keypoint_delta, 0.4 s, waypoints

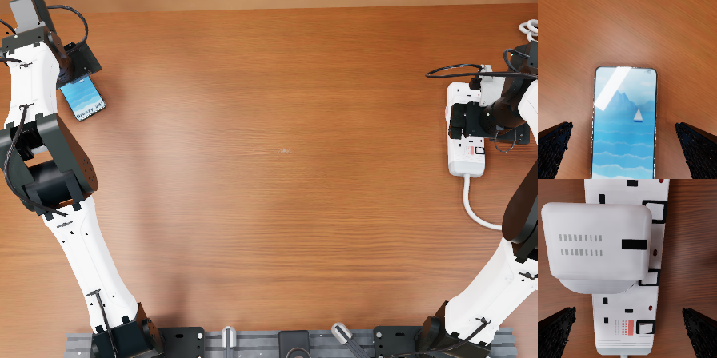R 400 822 386, 3 98 18, 99 -1 -11, 88. L -451 828 533, -23 91 35, 83 0 56, 88. Camera 873, -2 94 33, 100 2 0

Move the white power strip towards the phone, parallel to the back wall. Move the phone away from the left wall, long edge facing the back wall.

R496525495498501493498503494 L502522495507505491505503494
